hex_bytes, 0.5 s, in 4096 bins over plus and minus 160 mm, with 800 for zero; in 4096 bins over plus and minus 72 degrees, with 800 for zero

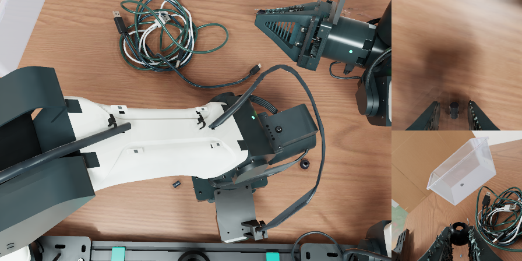R 89 497 324, -93 5 36, 32 58 75, 14. L 38 664 132, -1 100 0, -98 -1 -22, 25. Camera 685, -1 95 32, 100 1 0

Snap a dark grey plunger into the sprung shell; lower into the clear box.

800800800800800800EB87FD7FA83B800800800BE8
